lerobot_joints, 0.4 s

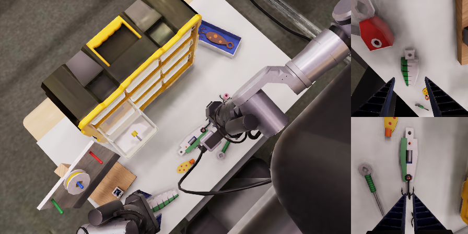R joints -36 -44 85 -106 -17 56 -92, 217 -117 64, 19 21 -96, 98 4 20, 14. L joints -17 52 -59 -94 59 47 -21, 167 183 44, -8 -28 -96, 96 -27 0, 59. Camera 178 82 1016, 14 -14 -98, -71 -71 0
{"right_j1.pos": -36.4, "right_j2.pos": -44.4, "right_j3.pos": 85.4, "right_j4.pos": -106.5, "right_j5.pos": -17.0, "right_j6.pos": 56.0, "right_j7.pos": -92.2, "right_grip.pos": 14, "left_j1.pos": -16.7, "left_j2.pos": 51.8, "left_j3.pos": -58.8, "left_j4.pos": -94.1, "left_j5.pos": 59.5, "left_j6.pos": 46.5, "left_j7.pos": -20.9, "left_grip.pos": 57}

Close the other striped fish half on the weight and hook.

{"right_j1.pos": -36.4, "right_j2.pos": -44.4, "right_j3.pos": 85.4, "right_j4.pos": -106.5, "right_j5.pos": -17.0, "right_j6.pos": 56.0, "right_j7.pos": -92.2, "right_grip.pos": 14, "left_j1.pos": -16.9, "left_j2.pos": 48.9, "left_j3.pos": -59.6, "left_j4.pos": -89.7, "left_j5.pos": 58.9, "left_j6.pos": 44.7, "left_j7.pos": -19.0, "left_grip.pos": 58}
